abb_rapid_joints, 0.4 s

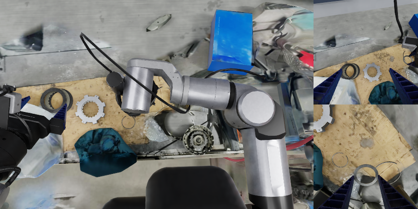R joints -107 -24 69 -80 -90 90 -58, 375 66 96, 16 6 -99, 76 -64 8, 53. L joints 67 77 101 -140 108 51 72, 337 318 281, 78 -22 -58, -25 -97 2, 103. Camera 142 31 941, 26 -1 -97, -4 -100 0
T_ROB_R: MoveAbsJ [-107.5,-23.9,69.4,-80.1,-90.2,90.4,-58.2], vmax, fine, tool0;
T_ROB_R: g_MoveTo 53.0;
T_ROB_L: MoveAbsJ [67.0,77.1,100.9,-140.4,107.9,51.1,72.2], vmax, fine, tool0;
T_ROB_L: g_MoveTo 103.4;

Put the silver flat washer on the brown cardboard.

T_ROB_R: MoveAbsJ [-105.3,-15.1,73.8,-65.2,-86.9,84.9,-64.9], vmax, fine, tool0;
T_ROB_R: g_MoveTo 42.1;
